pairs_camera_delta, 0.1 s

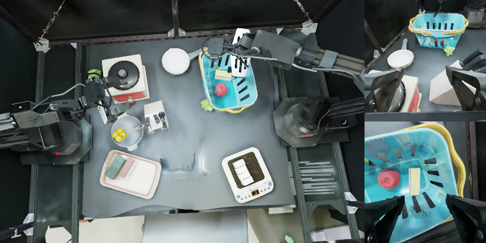R 178 -221 807, -13 -5 99, 11 -99 -4, 60. L -178 -93 742, 83 -30 46, 39 91 -11, 64. Camera 908, -1 -20 -98

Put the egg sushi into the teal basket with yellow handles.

R: position x=-3 y=-7 z=-36 rotation rx=+0.5 ry=-1.2 rz=-0.4 grip=+4 | L: position x=+0 y=+0 z=+0 rotation rx=+0.0 ry=+0.1 rz=+0.1
